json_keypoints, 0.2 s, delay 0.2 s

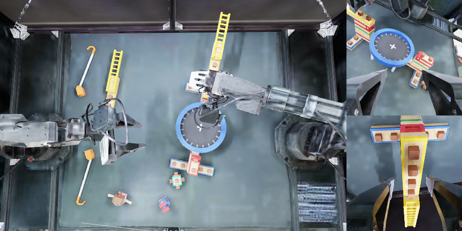R 190 -130 136, 27 -8 -96, 22 98 -2, 44. L 16 89 220, 0 -85 -53, -92 -21 33, 51. Camera 0 -7 853, 11 1 -99, 0 -100 -1
{"right": {"points": [157.2, -120.3, 251.2, 182.8, -160.9, 136.6, 196.9, -98.5, 135.5]}, "left": {"points": [15.6, 190.3, 283.5, -16.4, 81.3, 231.3, 48.7, 96.1, 208.1]}}

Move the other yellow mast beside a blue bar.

{"right": {"points": [156.9, -118.7, 252.8, 182.7, -158.9, 138.0, 196.4, -95.1, 137.2]}, "left": {"points": [45.2, 193.4, 256.6, 24.4, 92.5, 184.7, 85.4, 125.8, 158.6]}}
